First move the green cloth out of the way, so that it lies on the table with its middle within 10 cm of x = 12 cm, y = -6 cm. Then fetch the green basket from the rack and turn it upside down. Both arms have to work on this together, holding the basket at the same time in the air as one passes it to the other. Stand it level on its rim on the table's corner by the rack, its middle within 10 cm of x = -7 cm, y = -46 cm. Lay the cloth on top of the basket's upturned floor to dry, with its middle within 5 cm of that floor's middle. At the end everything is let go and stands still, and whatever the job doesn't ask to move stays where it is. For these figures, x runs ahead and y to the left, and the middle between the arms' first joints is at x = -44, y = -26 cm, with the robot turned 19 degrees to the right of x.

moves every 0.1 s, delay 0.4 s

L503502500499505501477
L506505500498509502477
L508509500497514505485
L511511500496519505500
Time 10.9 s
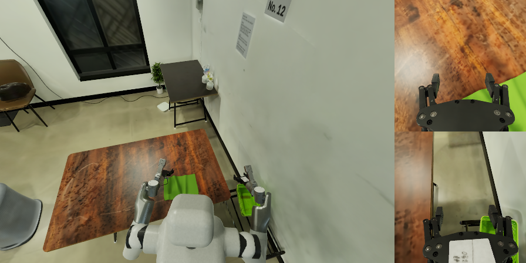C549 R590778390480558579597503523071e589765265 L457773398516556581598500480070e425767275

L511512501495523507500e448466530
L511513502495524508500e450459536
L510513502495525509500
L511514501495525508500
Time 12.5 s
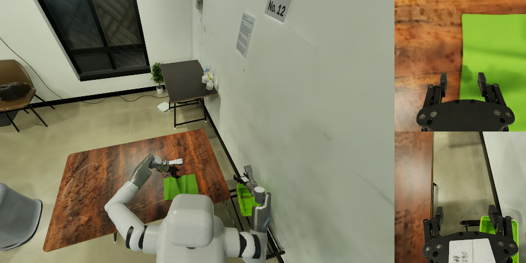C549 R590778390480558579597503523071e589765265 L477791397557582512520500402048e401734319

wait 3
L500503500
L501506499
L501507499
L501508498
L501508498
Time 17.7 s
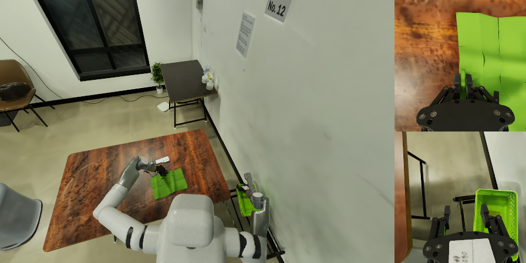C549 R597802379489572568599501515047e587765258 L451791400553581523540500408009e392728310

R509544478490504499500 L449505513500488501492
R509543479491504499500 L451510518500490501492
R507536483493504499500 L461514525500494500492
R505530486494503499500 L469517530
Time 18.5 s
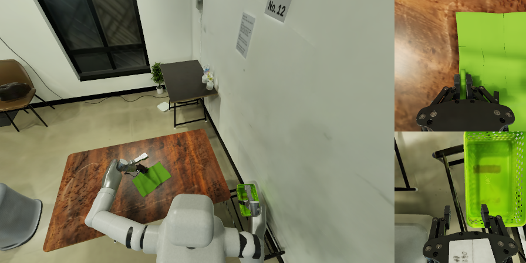C549 R606837362500588547600498504047e584766256 L412795409542582538566501425009e388725305

hold
hold
hold
hold
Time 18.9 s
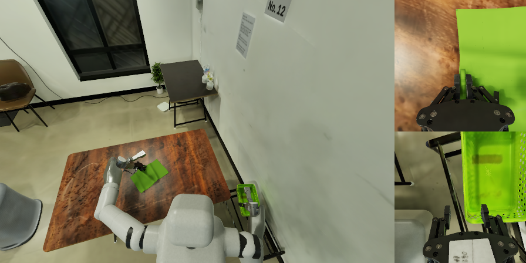C549 R607842360501590543600497502047e584766257 L406798415542582539567500426009e393727313

R501510505 L500501500500500500538
R502519510501500500500 L500500500500500500538
R503530515502499500500 L500490500500500500530
R504537518 L500480500500500500511
R504541519500500500500 L504468498
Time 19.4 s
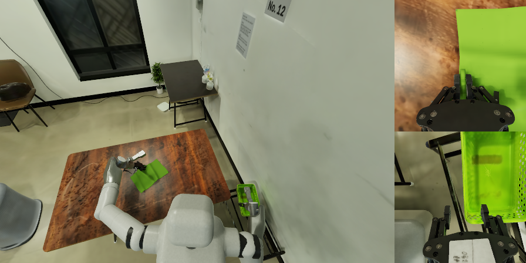C549 R607843360502590544600497502047e584766258 L406798415542582539567500426013e393727313

R503542522501500500500 L508461495
R502538520 L512462490
R501534518 L514465487
R500525515 L512475488
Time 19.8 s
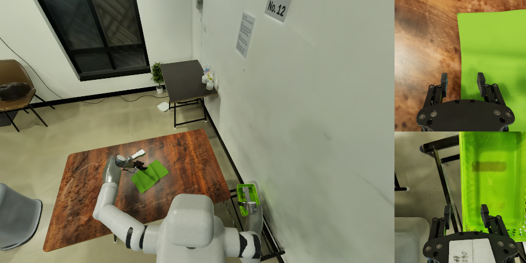C549 R609856367502589546600496504047e583768267 L407794415542582538567500426046e392725312

R499519511 L509482492
R500510505 L504492495
R500503502 L501497498
hold
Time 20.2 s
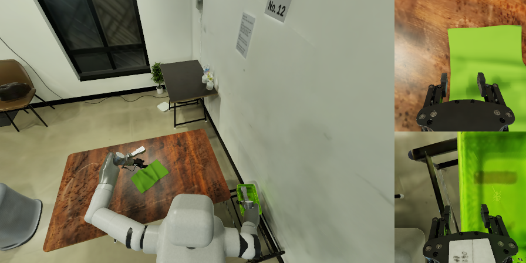C549 R609871374502588547600496504047e582768282 L411779411542582539567500426046e387721307

hold
hold
hold
R500500499500500500460
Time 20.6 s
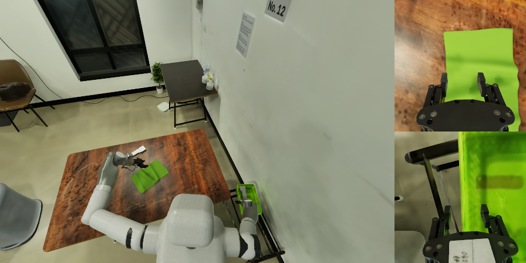C549 R609874376502589546600496503047e582767288 L413776409542582539567500426046e385719305

R500500499500500500460
R500500500500500500466
R500500499500500500484
hold
hold
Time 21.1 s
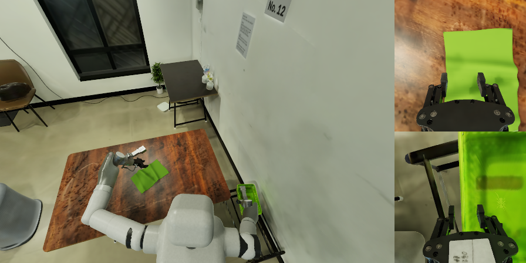C549 R609874377502588547600496503025e582767288 L413776409542582539567500426046e385719304

hold
hold
hold
hold
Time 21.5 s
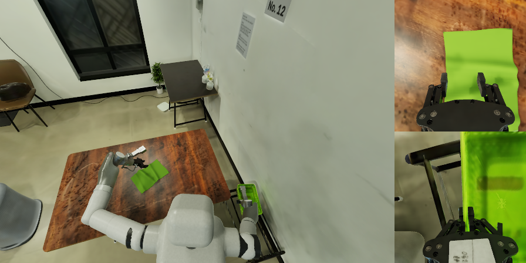C549 R609874377502588547600496504005e582767287 L413776409542582539567500426046e385719304

hold
R500488498 L505497499499499499500
R501476496 L510494497499497497500
R503459497502499499496 L515491495499496496500
R505447497503499498496 L516490493498496496500
R504437500506497496496 L521487492498495495500
R502433502509496495496 L524485491498494494500
R501431505513495494496 L528484489497494493500
R501431507516494493496 L530482488497493493500
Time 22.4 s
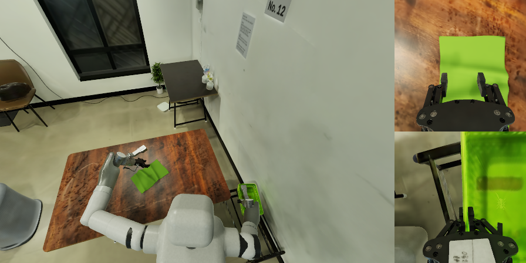C549 R609863374501589546600497504005e583768278 L418773408544581539571496429046e385719303

R500431509518493491496 L531481488497493493500
R499432511519493491496 L531481488497493492500
R497433511519493491496 L532481489498493492500
R496432511519494490496 L533482488498493492500e502510496
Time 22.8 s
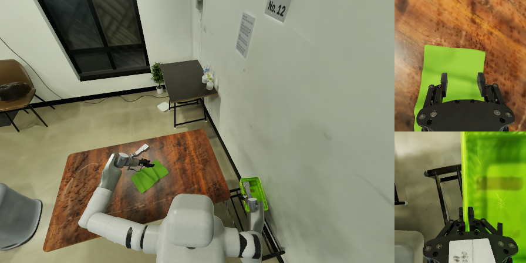C549 R609836376504581559599490508005e585767262 L428767405548578541577486437046e384720300

R487434511519494490496 L534481488497493492500e503510497
R478437512519493491496 L530482488497492493500
R465444512518493492496 L532480489498492492500
R458448512517494493496 L532482488497493492500e498496499
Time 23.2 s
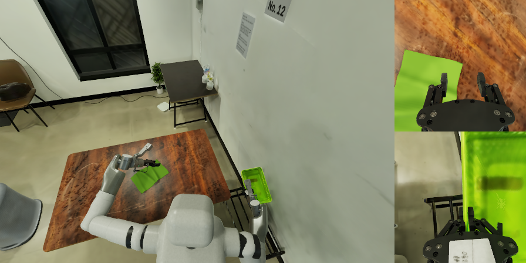C549 R607808380505561579596476513005e584764251 L441758401552573544581474448046e385725298

R450452511516493494496 L532481489498493492500e492482499
R450452511516494493496 L528482489497492494500
R449453511516494493496 L531481488497493493500
R448453512517493494496 L532480489498493493500
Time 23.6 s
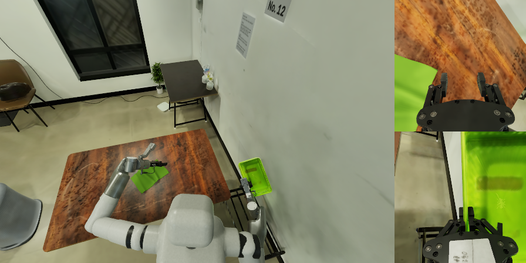C549 R597784385503538593591460513005e582763245 L454751396555569547583462460046e387729297

R446456512517493494496 L532480488498492492500
R444458513517494494496 L533480488498493492500
R438470513517493494496 L532481488497493493500
R434481513517493493496 L532480489497493492500
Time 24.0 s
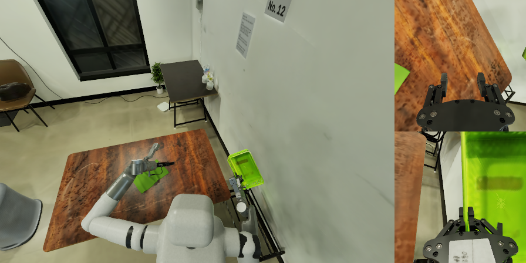C549 R577765389497515599585449510005e577764244 L467743392556565551582451472046e385725298

R433499512514494494496 L529481490499495493500
R432508512514494495496 L526484490499495494500
R440512511512494496496 L521487492498496494500
R448511510510495496496e496507529 L519488493499497495500
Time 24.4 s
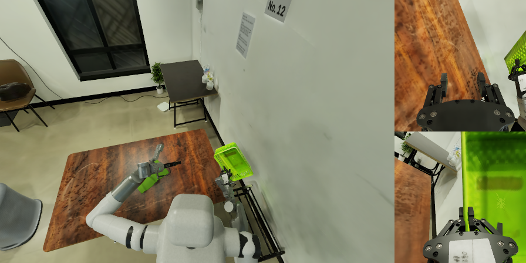C549 R554751393489491599579439503005e574766249 L479735388556561556579441484046e388727303

R462507508507497497496e501504525 L514491496499497497500
R470504505506496497496 L512493496500498497500
R485500503504498498496 L506496498
R495498502 L502499499
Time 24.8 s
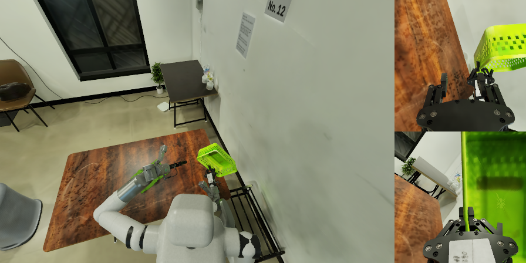C549 R529755396481474595575433497005e568770258 L488730385557557559575434492046e392730309

R499496501
R499496500
R499496500
R499496500
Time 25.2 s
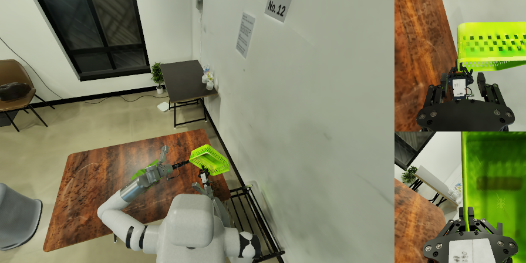C549 R520757397477469592573431495005e568771264 L492727384557556560573432494046e395732311

R500497501
R500498500
hold
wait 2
L506506504
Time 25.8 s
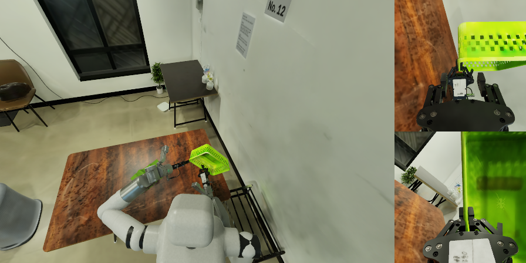C549 R520757398477469592573431495005e568771265 L492727384557556560573432494046e395732312

L512513509
L518519512
L521522515
L521521515
L519519516
L515514513
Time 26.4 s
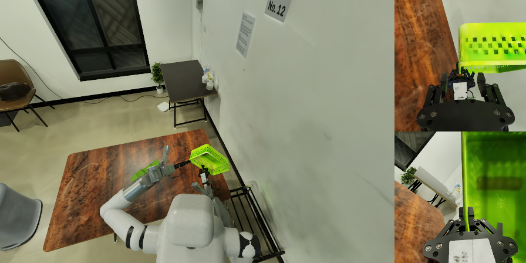C549 R519756398477468592573431495005e568771265 L495731387557555561573432494046e397734313

L511510509
L506504505
L502501502
hold
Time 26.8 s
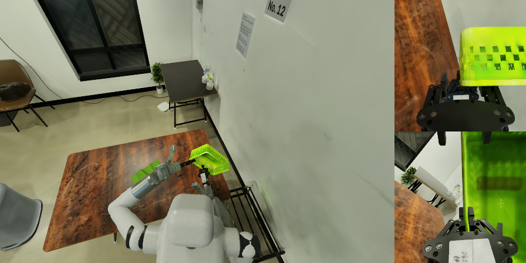C549 R519756398477468592573431495005e568771265 L502739393557555560573432494046e404738317

hold
hold
L500500501500501501460
L500500500500501501460
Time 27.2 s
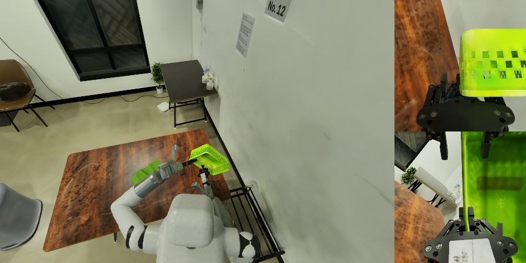C549 R519756398477468592573431495005e568771265 L505741395557556560573431494046e406740319

L500500500500500500467
L500501499500500500487
L500500499
hold
hold
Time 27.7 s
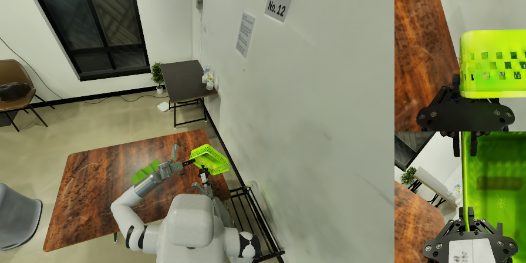C549 R519756398477468592573431494005e568771265 L504740395557556560573432494010e406739319

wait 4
R500500500500500500540
R500500500500500500540
R500500501500500500540
R500500501500500500538
R500500500500500500525
R500500500500500500513
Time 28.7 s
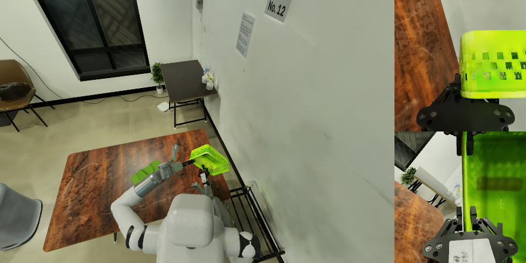C549 R519756397477468592573431494022e568771264 L504740395557556560573432493005e406739319

hold
hold
hold
hold
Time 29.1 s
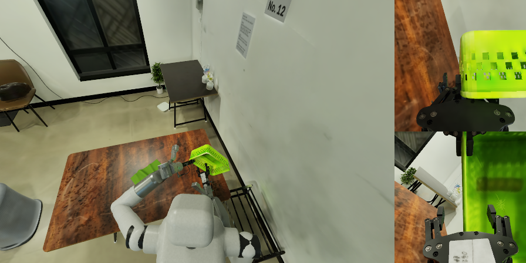C549 R519756398477468592573431494068e568771264 L505741395557556560573432493005e406739319

R499500488
R497500476
R501502460498500501500
R506503450497500502500
R530504459492501504500e528480455
R552504472487501507500e536476459
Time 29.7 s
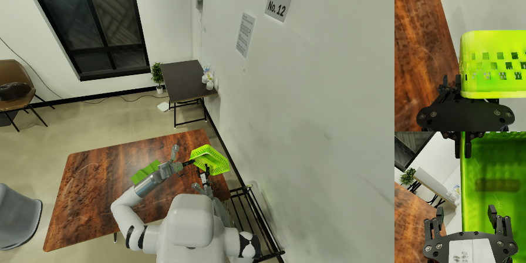C549 R519755396477468592573432494069e568771263 L505740395557556560573432493005e406739319

R564500481487501507500 L500502500504502500496
R565500485487502507500 L500504500508504500496
R566500488487502506500 L500509497511506501496
R566500488487501506500 L500510496514508501496
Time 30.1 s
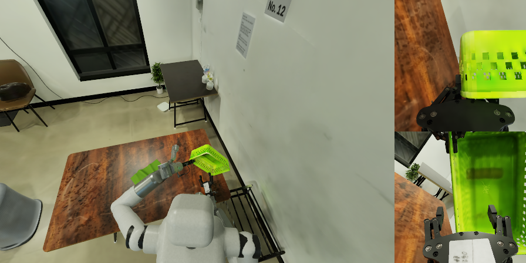C549 R525757380479473594576435498069e575766248 L505740395557556560573432493005e406739319

R566500488487502506500 L500513495517510501496
R566500488487502506500 L499515495519510502496
R558499489488501505500 L499517493519510502496
R552499491490501503500 L500516494519511501496
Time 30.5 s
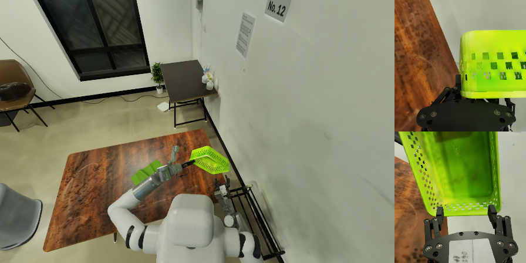C549 R555757375483492598584447510069e589753235 L505741396562547563572434479005e402740314

R539499493493501502500 L499518496519511501496
R529501495495501501500 L498518497519510502496
R514501497497501501500 L498517497519510502496
R505500499 L499516497519510501496
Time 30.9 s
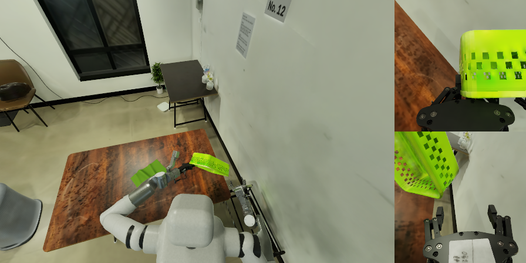C549 R580757371485509598589458518069e598742228 L506744394571528564567447449005e396739305

L499516498519510501496
L499515498519510501496
L499520499519509500496
L500525499518508500496
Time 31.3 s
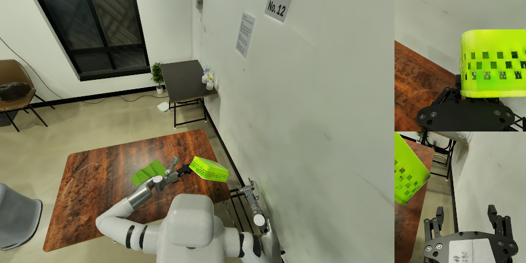C549 R589757370486515598590461519069e600738226 L506749392581511558558468425005e394739300

L500532500509505501496
L500534501503502501496
L500527501e511513497
L501521500e509511496
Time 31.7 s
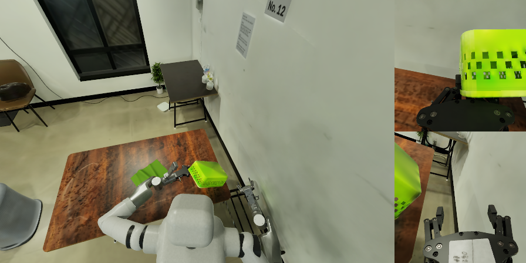C549 R589757370486515598590461519069e600738226 L506753391588497547547491412005e396741301

L500509501
L500504501
L500503500
L500503500
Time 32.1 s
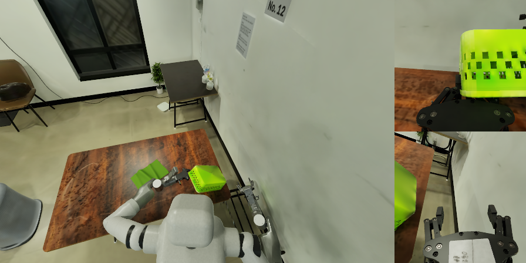C549 R589757370486515598590461519069e600738226 L506766391591495542542501409005e401746302

L500503500
L499503500
L499502500
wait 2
L500501500499500500540
L500501500499500500540
L500497500501500499533
L501496500501500499514
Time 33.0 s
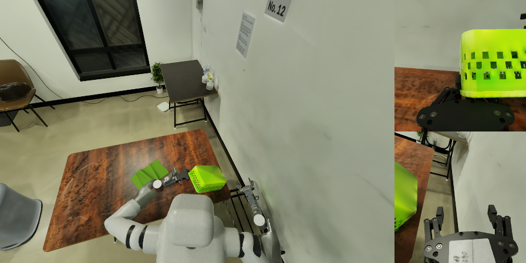C549 R589757370486515598590461519069e600738226 L506767391590494542542500409005e402748301

L501498500
hold
hold
hold
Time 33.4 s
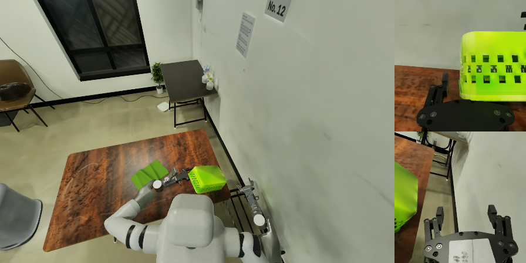C549 R589757370486515598590461519069e600738226 L506768391590495542542500409044e402748301

L497504499499500502500
L494509497498500504500
L490516495497499507500
L488521494496499509500
L486523493495500510500
L486523493495501511500
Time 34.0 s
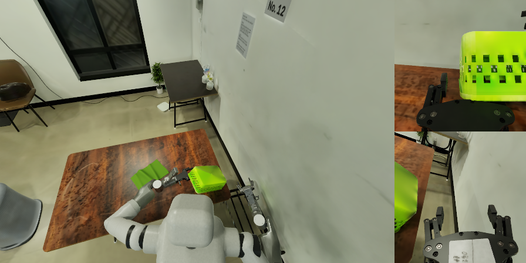C549 R589757370486515598590461519069e600738226 L505769391590496542543500409046e401747301

L486524493496500511500
L487523494496500511500
L488525494495500511500
L488524495495500511500
